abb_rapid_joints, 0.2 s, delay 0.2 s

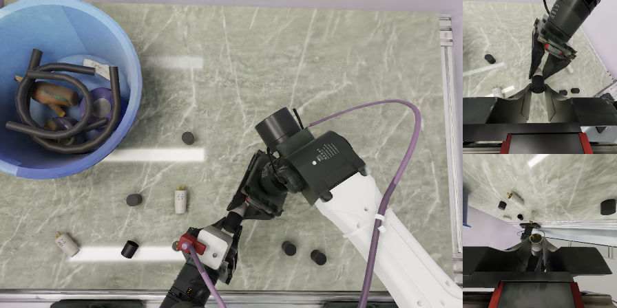R joints 33 118 101 -73 -30 64, 259 -2 141, -27 42 -87, -54 -81 -23, 26. L joints -62 70 39 3 -29 -30, 227 15 163, 79 -46 -41, -39 -89 25, 30. Camera 307 29 701, 10 -3 -99, 2 -100 3
T_ROB_R: MoveAbsJ [33.0,118.0,101.5,-72.8,-29.5,63.7], vmax, fine, tool0;
T_ROB_R: g_MoveTo 26.4;
T_ROB_L: MoveAbsJ [-62.3,70.2,39.4,3.0,-28.8,-30.0], vmax, fine, tool0;
T_ROB_L: g_MoveTo 30.0;

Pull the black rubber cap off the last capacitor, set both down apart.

T_ROB_R: MoveAbsJ [33.1,118.3,101.3,-73.0,-29.6,63.4], vmax, fine, tool0;
T_ROB_R: g_MoveTo 0.0;
T_ROB_L: MoveAbsJ [-66.0,64.1,38.4,-3.7,-32.1,-31.9], vmax, fine, tool0;
T_ROB_L: g_MoveTo 0.0;
